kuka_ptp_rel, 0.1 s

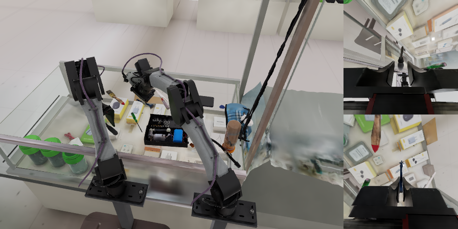R joints 40 152 135 -38 -7 -27, 472 217 20, 36 47 -80, 90 -40 17, 7. L joints 32 126 89 -68 6 -24, 284 331 13, -15 -21 -96, 84 -55 -1, 39. Camera -370 -74 774, 71 13 -69, 18 -98 0

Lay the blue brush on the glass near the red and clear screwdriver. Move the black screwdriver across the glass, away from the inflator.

R: PTP_REL {A1 -0.02, A2 -0.05, A3 -0.02, A4 -0.03, A5 -0.01, A6 -0.01}
R: GRIP(0.0)
L: PTP_REL {A1 -0.17, A2 -2.16, A3 -0.10, A4 0.01, A5 -0.20, A6 -0.79}
L: GRIP(39.2)
